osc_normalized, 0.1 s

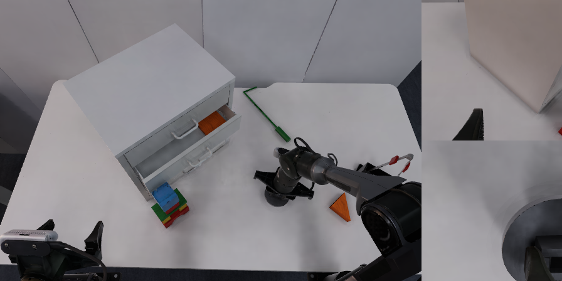R 254 -193 74, -2 0 -100, -39 -92 0, 30. L 113 295 293, 86 -4 -51, -4 -100 1, 99. Camera -11 6 892, 48 0 -88, -1 -100 -1

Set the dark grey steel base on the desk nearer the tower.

[-0.055, 0.072, 0.003, 0.001, -0.007, 0.083, 0.75, 0.000, 0.000, 0.000, 0.000, 0.000, 0.000, -1.00]
